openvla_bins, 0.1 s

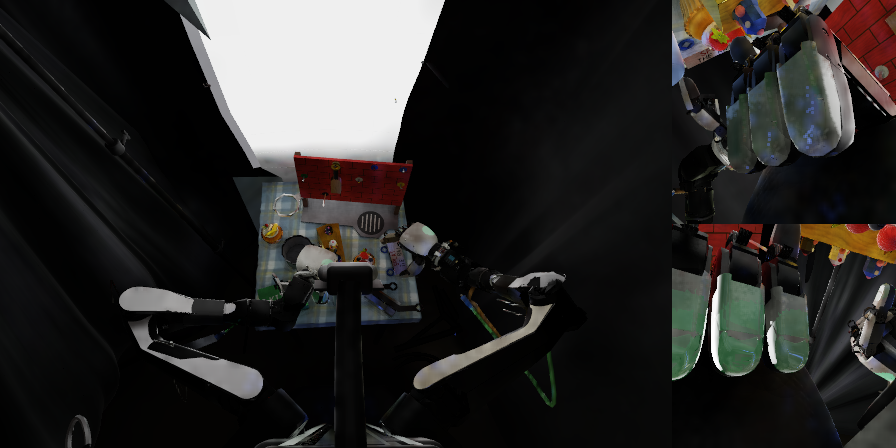R 178 101 1091, -78 48 40, 46 87 -16, 95, tips 44 139 70, 55 19 87, 27 85 -5, 45 78 -12, 57 81 -32. L -23 159 997, 60 46 66, 25 -88 40, 83, tips 32 -127 75, 37 -19 85, 18 -76 6, 34 -76 -8, 48 -75 -21. Camera 1076, -1 -47 -88

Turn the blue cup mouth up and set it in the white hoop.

128 128 128 128 128 128 255 128 128 128 128 128 128 128 128 128 128 128 128 128 128 128 130 129 127 127 125 131 215 128 128 128 128 128 128 128 128 128 128 128 128 128 128 128
